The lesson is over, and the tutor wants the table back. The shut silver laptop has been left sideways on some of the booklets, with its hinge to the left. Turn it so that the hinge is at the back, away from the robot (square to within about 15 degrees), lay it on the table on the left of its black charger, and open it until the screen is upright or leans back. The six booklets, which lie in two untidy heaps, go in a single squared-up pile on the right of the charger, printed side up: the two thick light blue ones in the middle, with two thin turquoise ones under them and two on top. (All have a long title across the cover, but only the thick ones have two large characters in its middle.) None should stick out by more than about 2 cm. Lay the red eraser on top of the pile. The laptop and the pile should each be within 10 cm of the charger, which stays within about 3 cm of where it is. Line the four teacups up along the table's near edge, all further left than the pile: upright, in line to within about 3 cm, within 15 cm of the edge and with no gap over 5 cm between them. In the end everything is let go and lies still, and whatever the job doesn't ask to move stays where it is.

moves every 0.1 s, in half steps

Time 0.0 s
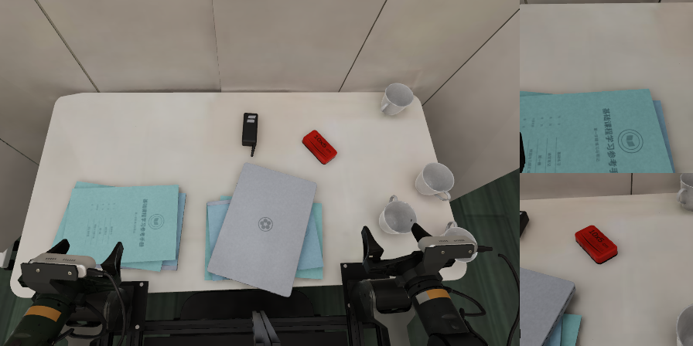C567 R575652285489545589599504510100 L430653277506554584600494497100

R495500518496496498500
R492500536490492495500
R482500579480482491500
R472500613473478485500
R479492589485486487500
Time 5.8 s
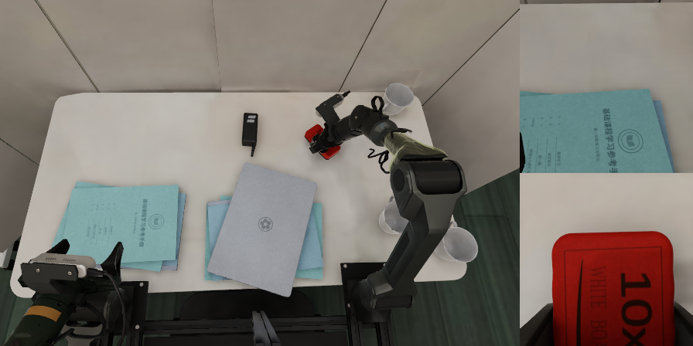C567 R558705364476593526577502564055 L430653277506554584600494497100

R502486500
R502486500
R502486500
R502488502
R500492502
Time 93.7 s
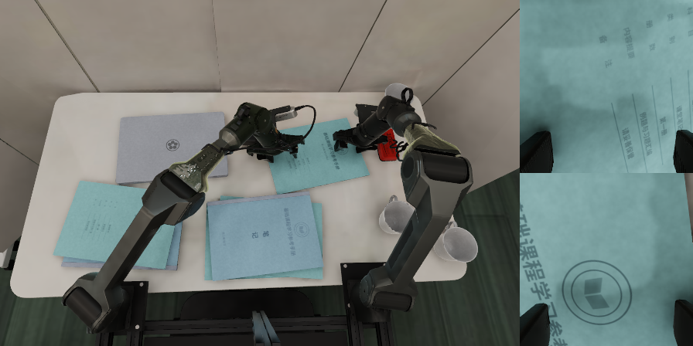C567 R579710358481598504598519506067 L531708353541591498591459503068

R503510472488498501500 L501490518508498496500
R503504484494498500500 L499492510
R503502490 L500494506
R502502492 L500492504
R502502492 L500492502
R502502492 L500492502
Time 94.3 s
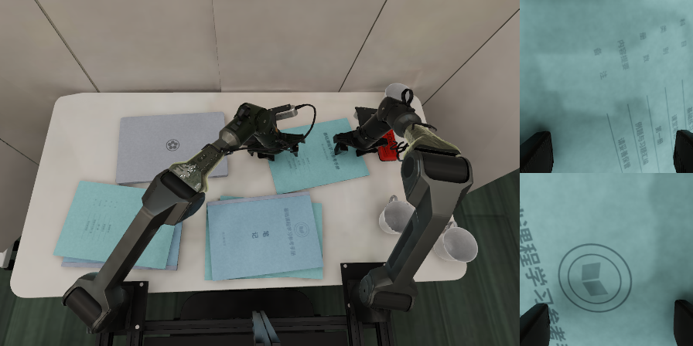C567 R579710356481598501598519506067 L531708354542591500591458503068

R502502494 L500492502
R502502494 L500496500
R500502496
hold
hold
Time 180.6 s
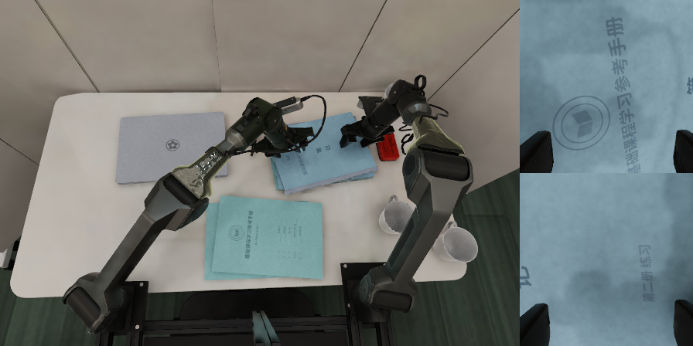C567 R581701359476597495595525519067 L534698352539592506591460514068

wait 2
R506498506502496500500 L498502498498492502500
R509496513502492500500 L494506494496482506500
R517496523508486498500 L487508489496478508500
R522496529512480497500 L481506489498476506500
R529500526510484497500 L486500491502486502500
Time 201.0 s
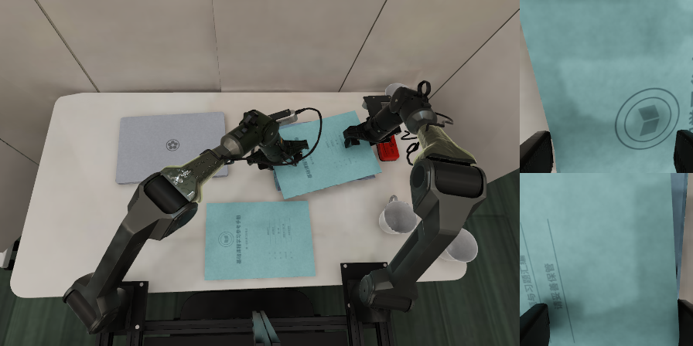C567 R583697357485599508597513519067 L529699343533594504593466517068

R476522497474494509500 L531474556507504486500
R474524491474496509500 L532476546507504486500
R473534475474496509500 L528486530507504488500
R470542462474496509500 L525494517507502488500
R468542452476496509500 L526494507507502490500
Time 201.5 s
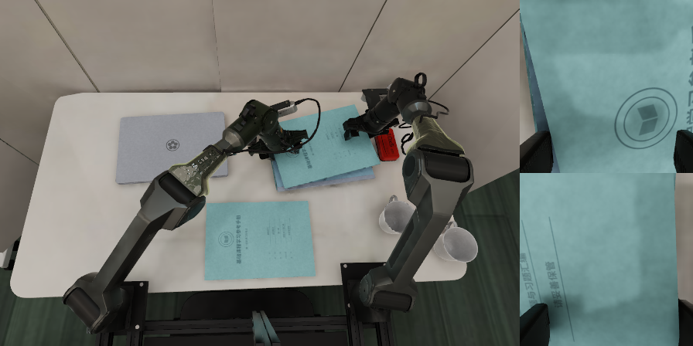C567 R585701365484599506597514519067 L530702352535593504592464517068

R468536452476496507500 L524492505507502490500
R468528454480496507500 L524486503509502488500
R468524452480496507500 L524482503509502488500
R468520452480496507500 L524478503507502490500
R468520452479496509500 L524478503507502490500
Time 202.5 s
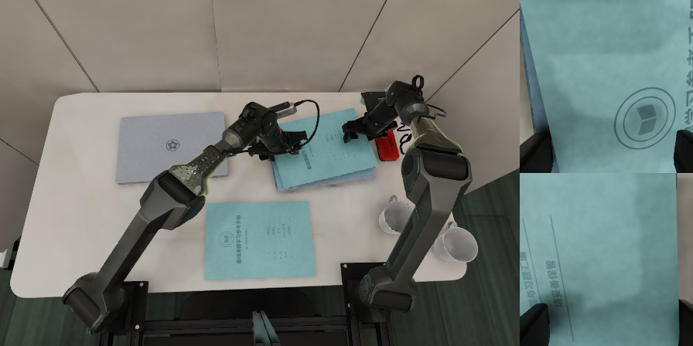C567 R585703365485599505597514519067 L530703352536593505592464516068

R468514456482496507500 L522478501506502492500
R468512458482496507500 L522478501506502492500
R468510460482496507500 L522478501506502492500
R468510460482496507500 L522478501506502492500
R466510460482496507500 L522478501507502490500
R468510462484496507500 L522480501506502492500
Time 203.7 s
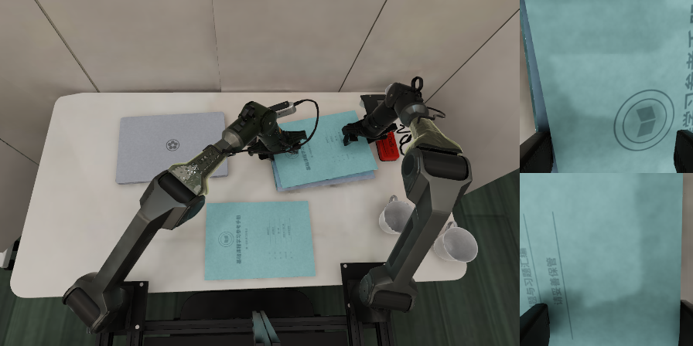C567 R585704363485599502597515518067 L530703353536593505592464516068

R470504470486496507500 L524480499506502492500
R470504470486496507500 L524480499506502492500
R470504470486496507500 L524480499506502492500
R470504470486496507500 L524480499506502492500
R470504470486496507500 L524480499506502492500
R469504472486496507500 L524480499506502492500
R469504472488496507500 L524480499506502492500
R469504472488496507500 L524480499504502492500
R469504472488496507500 L524480499506502492500
R469504472488496507500 L524480499506502492500
R500500500500500500500 L500500500500500500500
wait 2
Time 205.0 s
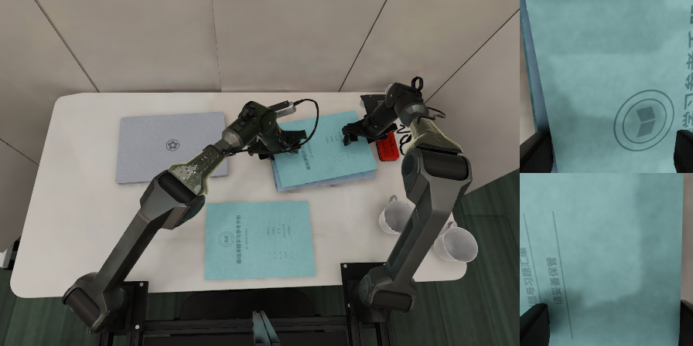C567 R585704363485599503597515518067 L530703353536593505592463516068

R496500496
R496500496
R496500496
R489502489492494504500 L508492500500496498500
R479504483486488507500 L516488501502492494500
R479504477486492507500 L514488503502496494500
R480504471488498507500 L510488501502502496500
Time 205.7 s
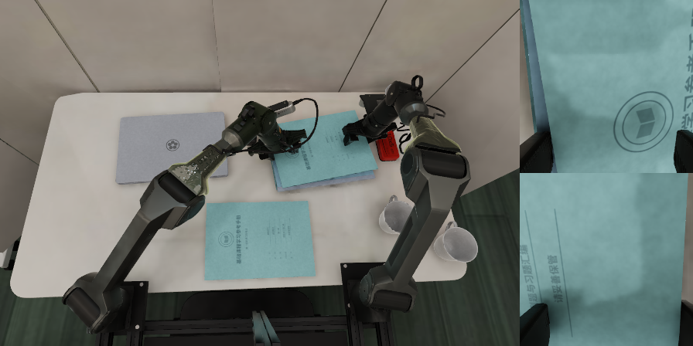C567 R585704363484599500597515520067 L530703353536593505591463518068

R478504469490504505500 L508490500504506496500
R478504467490506505500 L508490502504508496500
R479500475494506506500 L508492502502506496500
R481498483496504506500 L510494499502504496500
R481498489 L512494497
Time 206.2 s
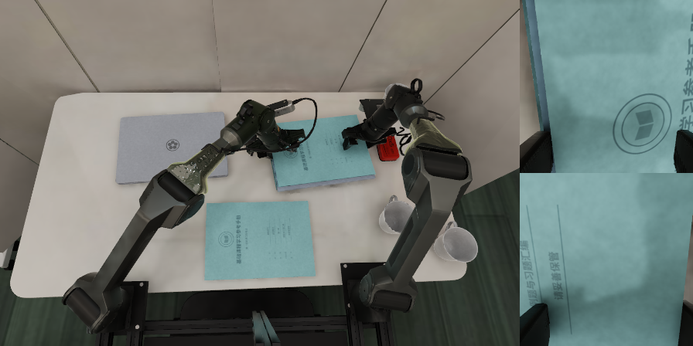C567 R585706360484599498597517517067 L529703354536593505592463515068

R481498489 L514494495
R481496489 L514494497
R481496489 L514494497
R483496489 L514494495
R481496489 L514494495
R481496489 L514494497
R483498489 L514494495
R481496489 L514492497
R481496489 L514494495
R481496489 L514494495
R481496489 L514494497
R481496489 L514494497
R486498491 L508498496
R492498492498502502500 L502502498498500498500
R500496494 L494500498
R508494494 L486498497
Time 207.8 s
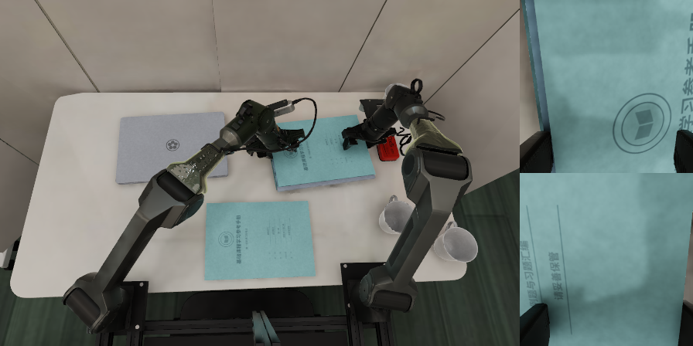C567 R585706360483599498597517517067 L529703354537593505592463515068

R512486495 L482490495
R516478497 L478484495
R520464499 L478470495498500498500
R524454501 L476458499
R524450501 L478454501498500498500
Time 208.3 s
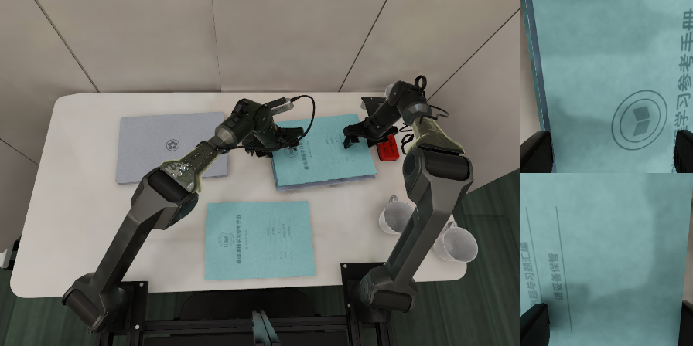C567 R585702359481598496597519516067 L529698353541591506590459514068

R524446499506502498500 L478456501498498498500
R510458464506502498500 L464470468496500506500
R496470432504504496500 L449484435495502512500
R480480389502506496500 L434496394495504518500
R475486366504508494500 L419508368493506524500
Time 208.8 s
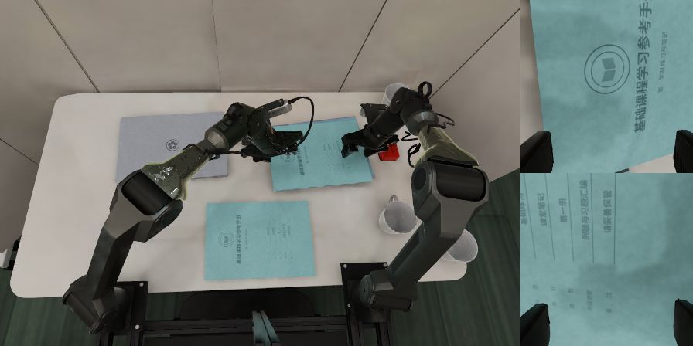C567 R579695348479598495596522516067 L527689345542590507589457513068

R471492358506510492500 L401522359491506528500
R465496360506510492500 L389530360492506530500
R453506367506510492500 L381540369492506530500
R443512375506512494500 L374548377492506530500
R430522384506512494500 L368558383492504530500
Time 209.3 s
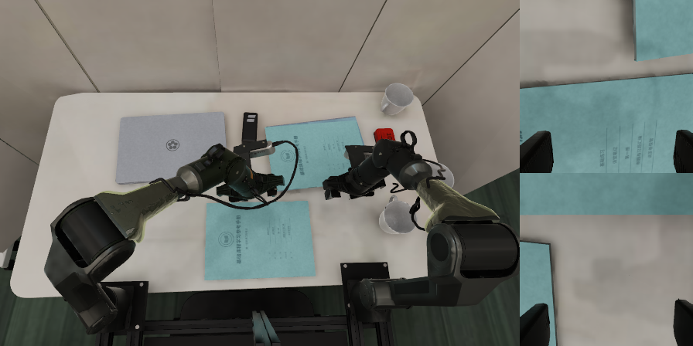C567 R563694313480598495597520512067 L510691313532595504594468508068

R420528392506512494500 L362566386492504530500
R415532401506512494500 L362568390492504530500
R413534409506514496500 L361568394495504528500
R435526436508512496500 L384556418495504524500
R458520462508510496500 L405546439493502522500
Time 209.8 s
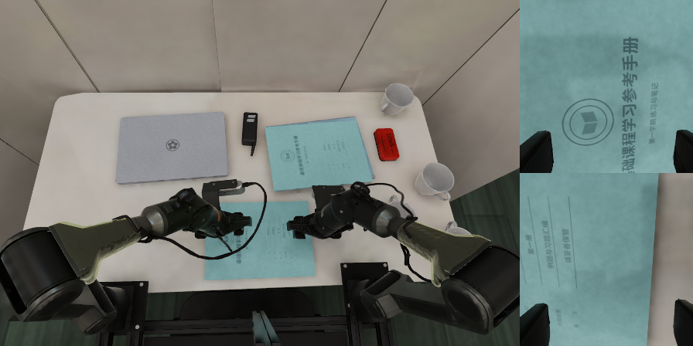C567 R544700290481598495598519507067 L491699294523597503597477505068

R486510493510506497500 L434532464493502518500
R503506510510504497500 L449524479493500516500
R511504519508500496500 L457520486493500516500
R513502519508500496500 L459518488493500516500
R513502519508498498500 L459520486493500516500
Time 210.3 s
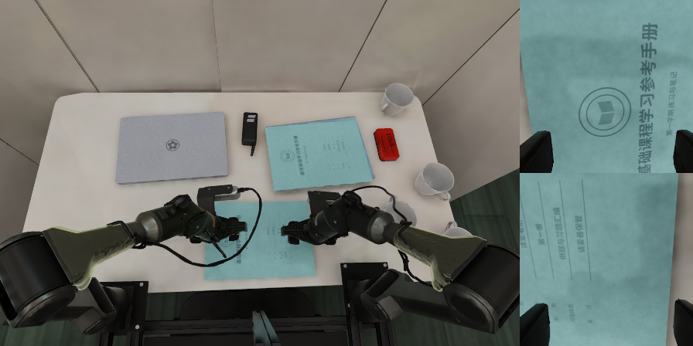C567 R540701287482598496598518504067 L488700292522597503597478505068

R515502521508500498500 L459520486493500516500
R511502517506500498500 L463516488491500514500
R509500511 L474510491493500510500
R506500506 L484506493496500506500
L492504498
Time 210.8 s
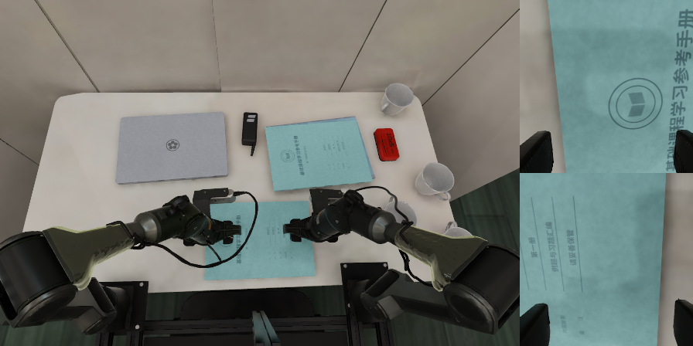C567 R542701289483599499598517505067 L483702290516599500599484504068

hold
hold
hold
hold
R498514500 L500514500
R498528500 L502526500
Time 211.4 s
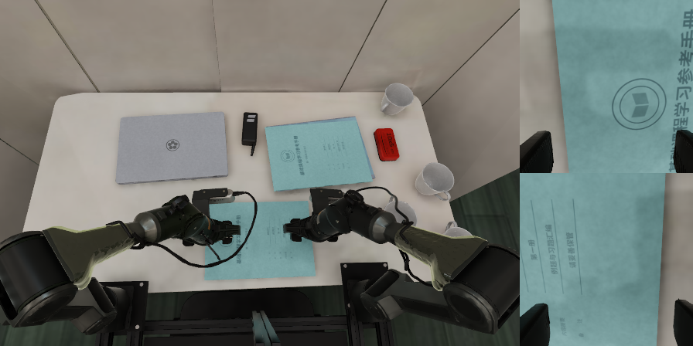C567 R542702290483598500598517505067 L483703290516599500599484505068

R498542502502500498500 L504540502
R498550500 L508548506
R496544500 L508542504
R494536500 L508532504
R494526498 L508522504
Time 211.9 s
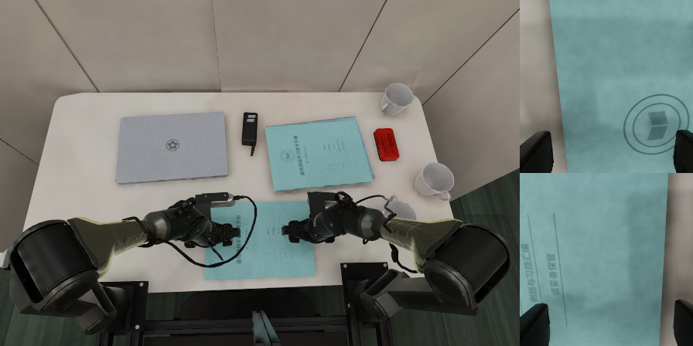C567 R542710291484599502599516505067 L483710290515599500599485504068

R496520496 L506516502
R498514494 L506512502
R498512494 L504512502
R498510494 L504508502
R498508494 L504506502
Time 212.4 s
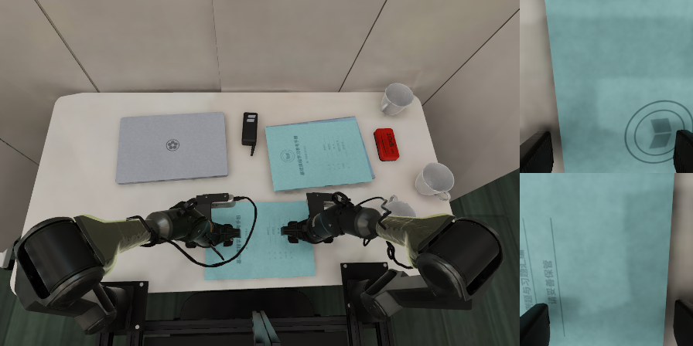C567 R542711291483599502598517506067 L483712290515599500599485504068

R498506492 L504504502
R500506492 L504504502
R500506492 L504504502
R498504494 L504504502
R498502498
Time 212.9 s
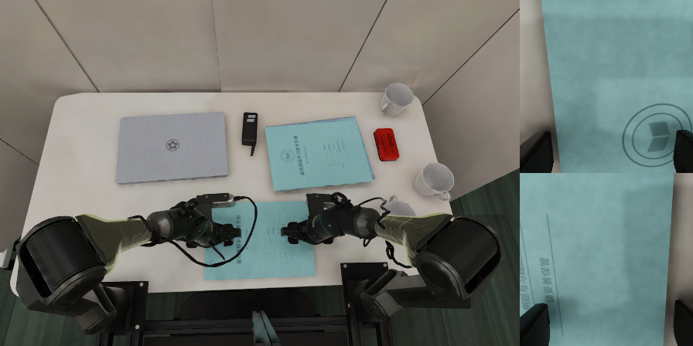C567 R542712290484599502599516505067 L483712290516599500599484504068

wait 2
R498502496 L502500500
R496502496 L506500500
R494502496 L506500500
R494502496 L508500500
R490502499 L512500503
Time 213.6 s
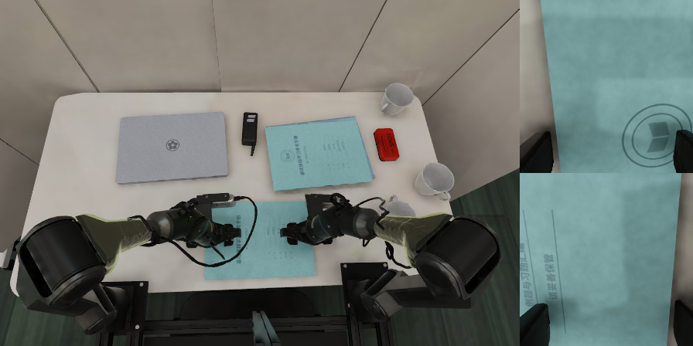C567 R541712290484599501598516506067 L483712290516599500599484504068

R486502501 L518500505
R486502505502502502500 L522500507502500498500
R488500507 L522498507504500496500
R487500509 L522496509504502496500
R485500511504500504500 L525496511506502494500
R485500511 L525496511506502494500
R485500511 L524496509504500494500
R485500511 L524496509504500494500
R485500511 L523496511506502496500
R485500511 L523496511506500494500
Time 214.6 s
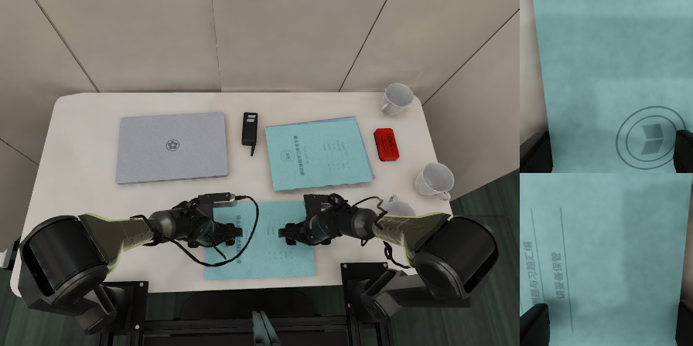C567 R540712290484599501598516506067 L484712290516599500599484505068

R485500511 L524496509504500494500
R485500511 L524496509504502494500
R485500511 L523496511504500494500
R485500511 L523496511504500494500
R485500511 L523496511504500494500
R485500511 L523496511504500494500
R485500511 L523496511504500494500
R485500511 L523496511504500494500
R485484511 L524480509504500494500
R485468511 L524462509504500494500
R485456509 L524450509504500494500
R485444513506502504500 L523440511506500494500
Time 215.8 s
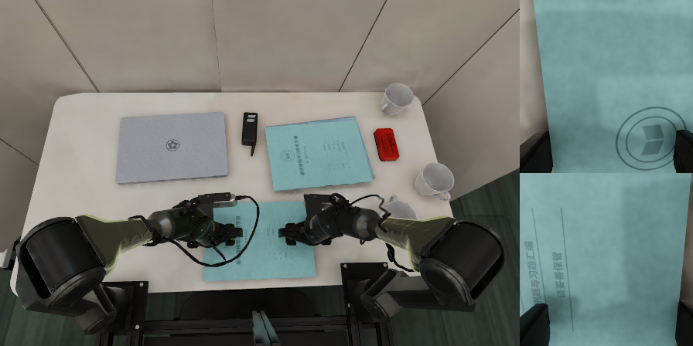C567 R540709289484599500599516506067 L484710290514599499599486505068

R485442515506502504500 L525434513506502492500
R485440515506502504500 L525430513506502492500
R487440515506500504500 L523430513506502492500
R485440515506500506500 L523430513506500492500
R485446515506500506500 L523436513509500490500
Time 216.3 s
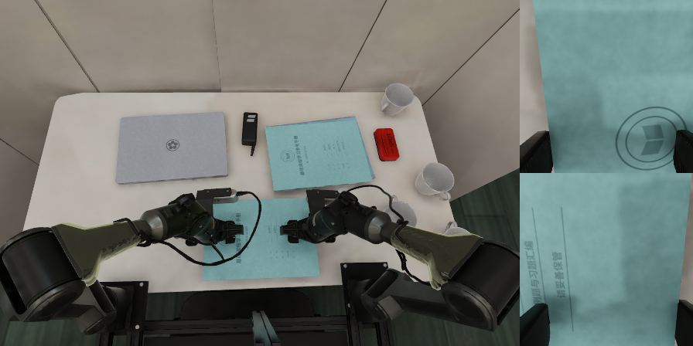C567 R540700289485599499599515506067 L484702289514599498599486505068

R485450515506502506500 L521442513509500490500
R485462515508502506500 L523452515509500490500
R487470515508502506500 L523460515509500490500
R485476515508502506500 L523466515509500490500
R485478515508500506500 L523468515509500490500
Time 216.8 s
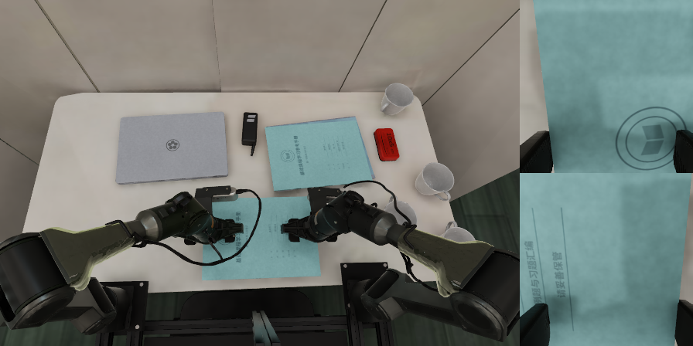C567 R540697289484599499599516506067 L484699289514599498599486505068

R485480517508500506500 L523470515508500492500
R485480517508500506500 L523470515508500492500
R485484515506502506500 L523474513506500492500
R487488511504502504500 L521480511507500490500
R487490511504502504500 L522486509507500490500
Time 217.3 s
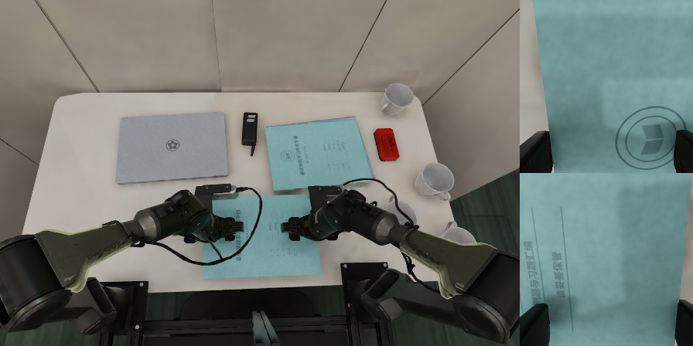C567 R541696289485599500599515506067 L484696290514599499599486505068

R487492509504502506500 L520490509504500492500
R485494509504502506500 L520492509504500492500
R487494509504502506500 L518492507504500492500
R488494507504502506500 L518492507504500492500
R488494507504502506500 L518492507504500492500
R488496507504502506500 L518492507504500492500
R488496507504502506500 L518494507504500494500
R488496507504502506500 L518494507504500494500
R488496507504502506500 L518494507504500492500
R488496507504502506500 L518492507504500492500
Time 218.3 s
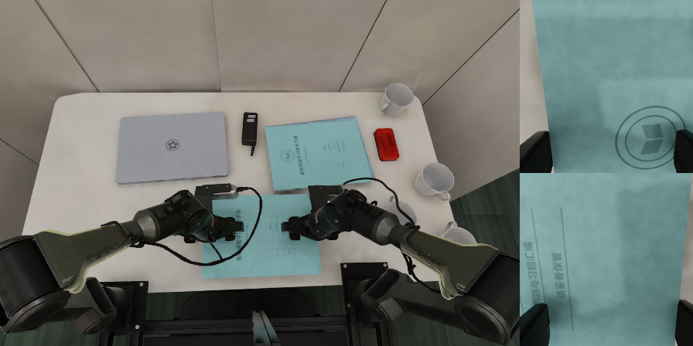C567 R541695290485599501599515506067 L484696290514599500599486505068

R488496507504502506500 L518494507504500492500
R487496509504502506500 L520492509504500492500
R489496511504502506500 L521492511504500492500
R499496520504500506500 L533490520505500490500
R508496528504500504500 L543490526505498490500
R524496541 L556490537503498490500
R533496550502498504500 L566492546503496490500
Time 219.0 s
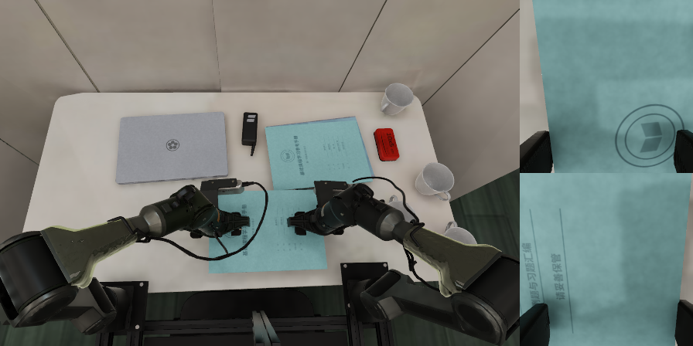C567 R545695294485599501599515506067 L489695294516599501599484505068

R543496556500496504500 L575492552503496488500
R549498559498494504500 L579492554501494488500
R553498561498494506500 L585492559501494488500
R557500559496494506500 L589492559501494486500
R557502557494494506500 L591492561499496486500
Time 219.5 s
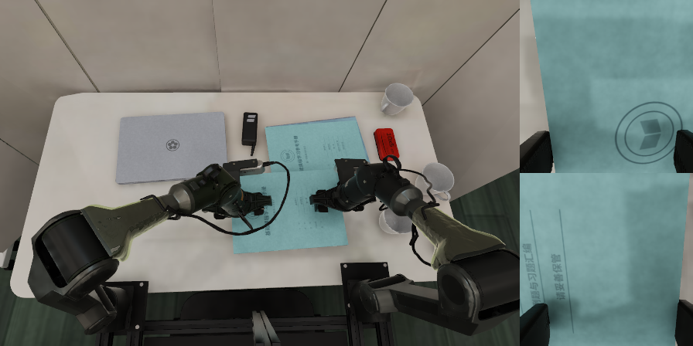C567 R559694309485599504598515510067 L503693307520598503598480508068

R553506553490494505500 L589492561499496486500
R549508549488494505500 L587494563499496488500
R546510546486494505500 L583496562501498488500
R538512544484496507500 L579496566501498486500
R532516544482496507500 L572498568499498486500
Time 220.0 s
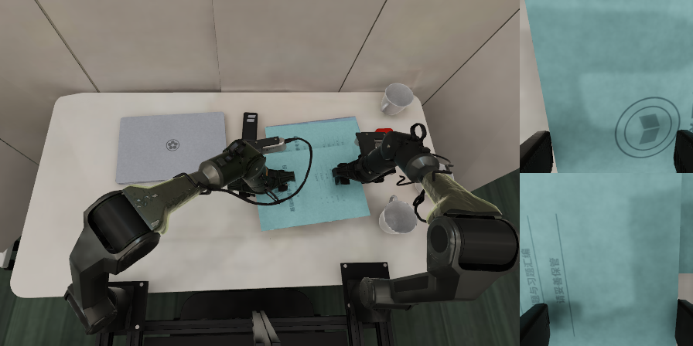C567 R574693328486599507598513513067 L518693321526596504596474511068

R522520545481496509500 L564500574499500486500
R514522545479496509500 L556502575499500488500
R502524544479496509500 L546506577499502488500
R492526542477496509500 L538508574499504488500
R486526533477496509500 L531510566499504490500
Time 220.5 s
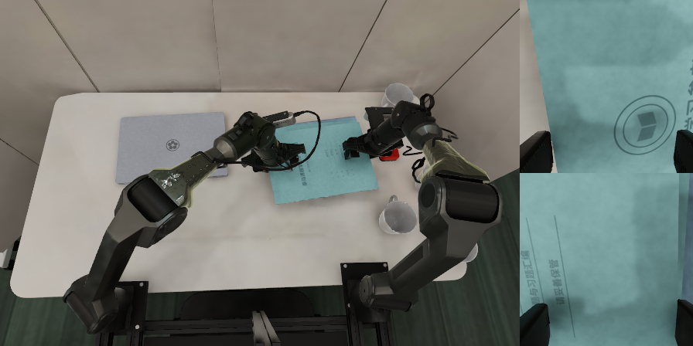C567 R581694346486599508598513514067 L525694338532595505594468512068

R483528527477496509500 L529510558499504490500
R481530515477496509500 L528512548499506490500
R481532509477496509500 L526514539496506492500
R476540491477496509500 L521522519496506494500
R473546477477496509500 L518530501494506496500
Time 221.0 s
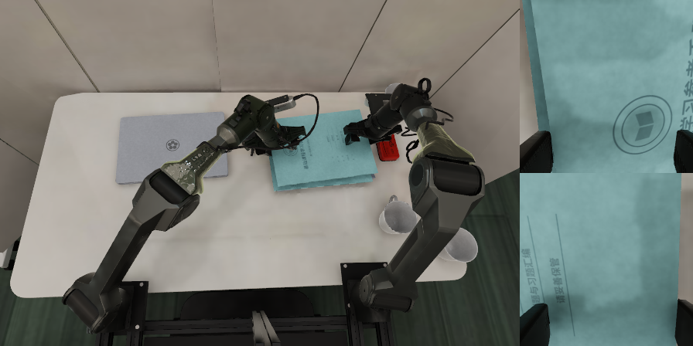C567 R584697359485599507598514513067 L528696353536593507592464512068

R472546464478496507500 L515532489494506498500
R472542462480496507500 L515530487496504498500
R472532464484496507500 L515520485496504496500
R472526466484496507500 L515516485498504496500
R472526464484496507500 L515514485496504496500
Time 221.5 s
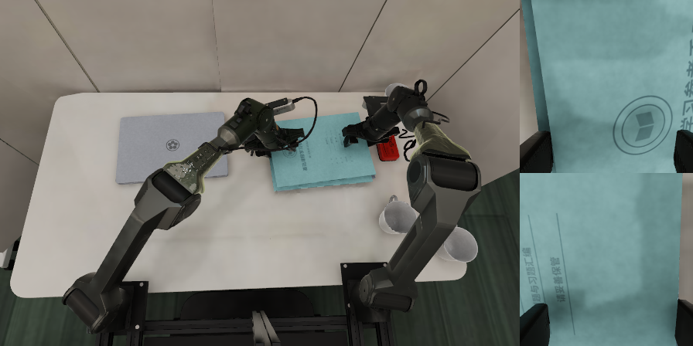C567 R584700359485599506598514513067 L528700353536593506592464512068

R472524462484496507500 L515510483496504498500
R472522462484496507500 L513506483496504498500
R472524462484496507500 L513504483496504498500
R474520467484496507500 L513504485
R474518469486496507500 L513504485
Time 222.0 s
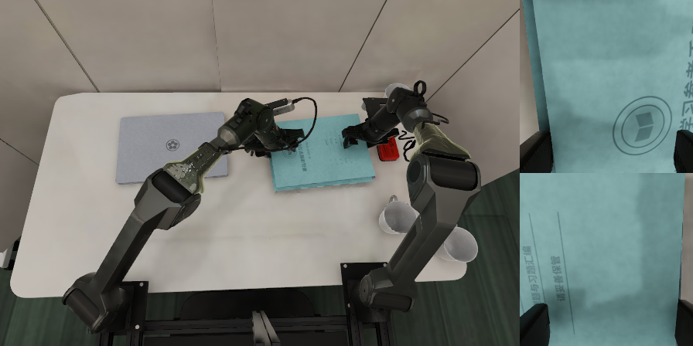C567 R584701358485599505598514513067 L528701353536593506592464512068

R474516469486496507500 L515504485
R475512473488496507500 L515504487
R475510475488498505500 L515502487
R475510475488498505500 L515502489
R475510475488498505500 L515502489
R475510475488498505500 L515502487
R475510475488498505500 L515502489
R475510475488498505500 L515502489
R475508475488498505500 L515502489
R475508475488498505500 L515502489
R475508475488498505500 L515502489
R475508475488498505500 L515502489
R477512477488498505500 L513508489
R479516477490498505500 L511514489
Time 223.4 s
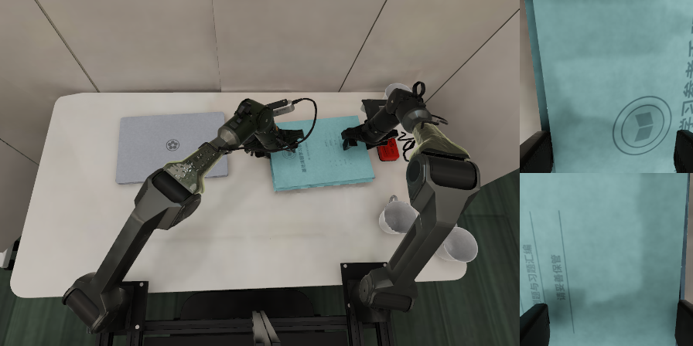C567 R584702357485599503598515514067 L528701352535593505593464512068

R483518477490498505500 L507516490
R487516479490500503500 L502514494498502500500
R497512486492500502500 L494512496498500502500
R505508488492502500500 L484510495496500506500
R507508488492500500500 L482512495496500506500
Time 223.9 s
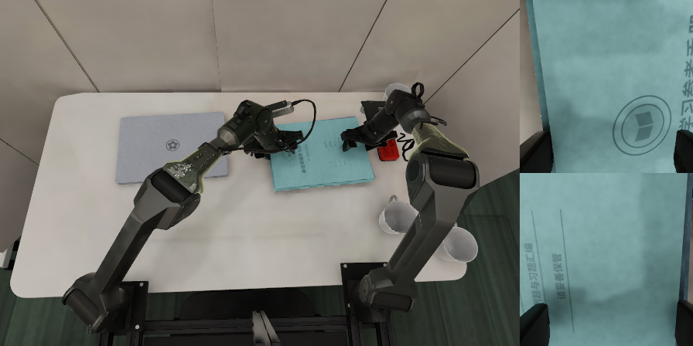C567 R583703357484599502598515514067 L527702352536593504592464512068

R509508488494500500500 L478512495496500506500
R509510488494500500500 L480516495496500506500
R509514490494502500500 L482518495496500506500
R507514488494502500500 L482520495496500506500
R507516488494502500500 L482522495496500506500
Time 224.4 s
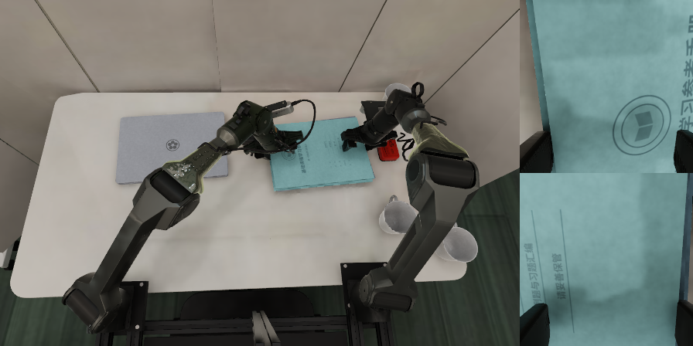C567 R583703357484599502598515514067 L527702352536593505592463512068

R507516490494502500500 L482520495496500506500
R507516488494502500500 L482520495496500506500
R507516488494500500500 L482522495494500506500
R507516488494500500500 L482522495494500506500
R507516490494502500500 L482520495494500506500
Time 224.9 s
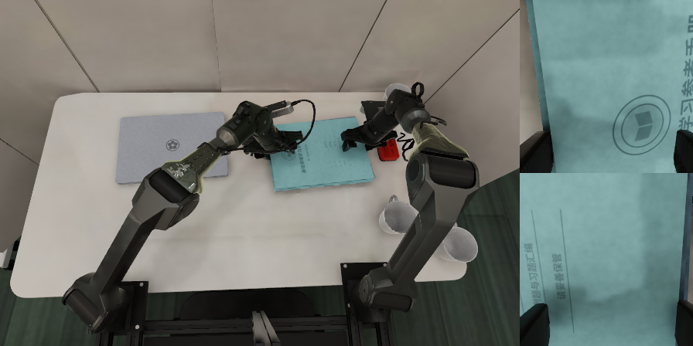C567 R583703357484599502598515514067 L527702352537593505592463512068

R507514490494502500500 L484518495496500506500
R507512490 L484516497496500506500
R508504492 L486514497496500506500
R508500494 L488514497496500506500
R506500494 L488514497496500506500
R506500494 L490512497
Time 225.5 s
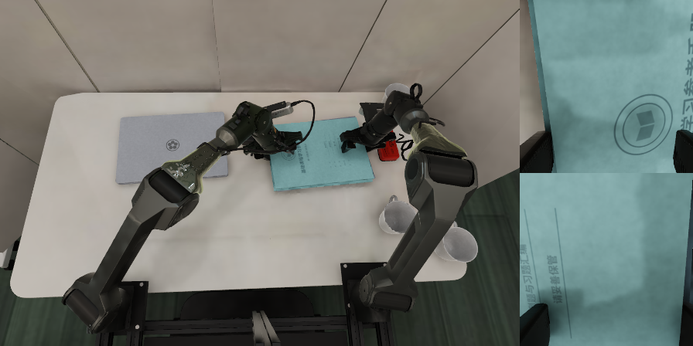C567 R583705356484599500598516513067 L527702352537593504592463512068

R506500494 L492510498
R506502494 L494510498
R504500494 L494508500
R502500496 L496508500
R502500496 L496508500
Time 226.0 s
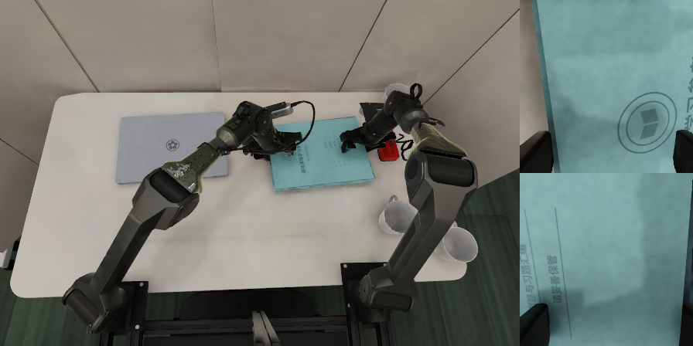C567 R583705356484599500598516513067 L527703351536593504593464511068

R500500496 L498506498
R500500496 L498506498
R500500496 L498506498
L498506500
L498506500
L498504500
L498504498
L498504500
L498504500
L498504498
L500504498
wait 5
L494502500
R502500500 L490502499
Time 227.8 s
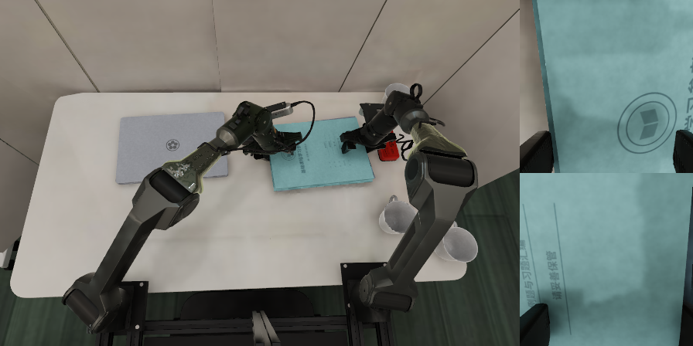C567 R583705356484599499598516513067 L527703351536593503593464512067

R502502500 L492506498
L494506500
R500502502 L508482508504500494500
R498502502 L513476511506500492500
R496502502 L517474513506500492500
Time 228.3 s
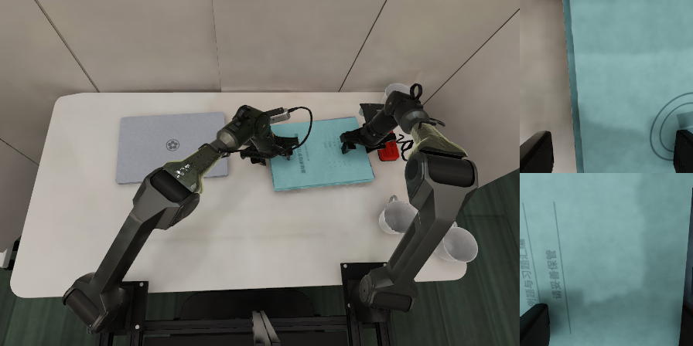C567 R583705356484599499598516513067 L524707349532595500594468513067

R494502502 L519474513506500492500
R490502499 L525474511506500492500
R486502499 L527474511509500490500
R484502499500498502500 L529472512509500490500
R480502497 L532472510509500490500
